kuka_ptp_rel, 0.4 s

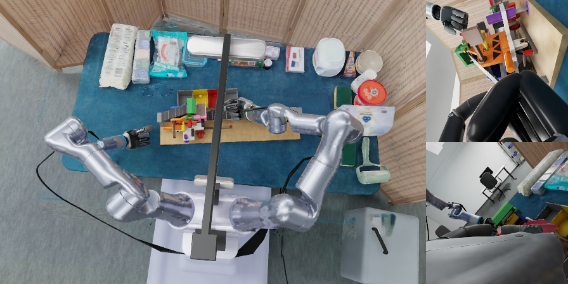R joints 80 -58 21 -107 60 24 -15, 397 5 225, 9 99 -9, 67 -13 -73, 12, tips -10 102 112, -23 122 132, -28 81 85, -45 82 78, -63 85 73. L joints -45 -64 25 -86 99 41 -153, 338 282 86, 62 -78 9, 27 10 -96, 13, tips -6 94 115, 14 113 144, 16 84 79, 34 89 74, 51 87 66. Camera -70 -10 1304, 29 3 -96, 9 -100 0

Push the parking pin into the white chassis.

R: PTP_REL {A1 3.09, A2 -0.99, A3 -3.27, A4 6.16, A5 37.53, A6 -2.34, A7 -21.49}
R: GRIP(11.1)
L: PTP_REL {A1 -4.74, A2 -5.35, A3 5.20, A4 6.63, A5 7.38, A6 5.26, A7 -24.17}
L: GRIP(11.2)
